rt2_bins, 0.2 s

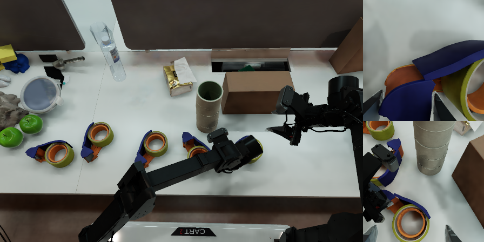R 331 -246 247, 29 64 -71, 91 -42 0, 59. L 283 -136 56, 38 -11 -92, 33 -91 25, 41. Camera -2 5 852, 48 3 -88, 2 -100 -3

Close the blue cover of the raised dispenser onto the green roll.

0 128 128 128 128 128 128 77 128 128 128 128 128 128 255
